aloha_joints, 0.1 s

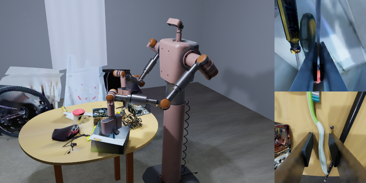R joints 124 -82 -113 -92 30 118 11, 366 -203 14, -4 12 -99, 34 -93 -13, 25. L joints -137 -85 126 -58 -29 97 -143, 622 337 42, -2 1 -100, 90 44 -1, 2. Camera 950 1673 872, -32 -88 -34, -94 35 0
[-2.389, -1.482, 2.207, -1.009, -0.503, 1.698, -2.503, 0.03, 2.160, -1.432, -1.979, -1.608, 0.529, 2.061, 0.196, 0.32]

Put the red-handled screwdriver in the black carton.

[-2.386, -1.480, 2.209, -1.015, -0.504, 1.698, -2.495, 0.00, 2.160, -1.432, -1.979, -1.608, 0.529, 2.061, 0.196, 0.31]
